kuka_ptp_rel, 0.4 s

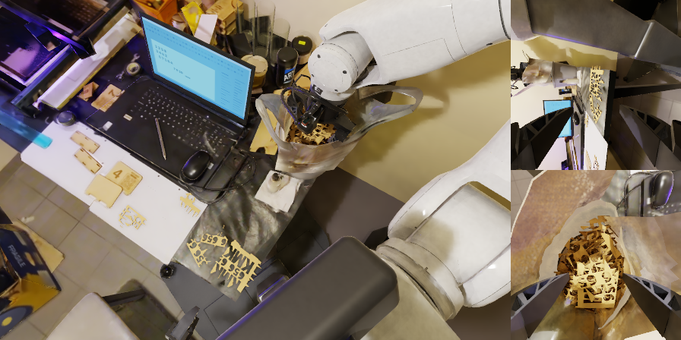R joints -108 52 84 -128 44 10 41, 285 -295 234, 0 0 -100, 97 26 0, 88. L joints 71 0 15 -109 66 1 46, 105 196 72, 34 -83 -44, -23 38 -90, 88. Camera 113 7 848, 26 -19 -95, -59 -81 0

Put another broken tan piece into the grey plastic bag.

R: GRIP(89.4)
L: PTP_REL {A1 0.65, A2 -0.64, A3 0.60, A4 0.57, A5 1.83, A6 2.47, A7 0.66}
L: GRIP(87.7)
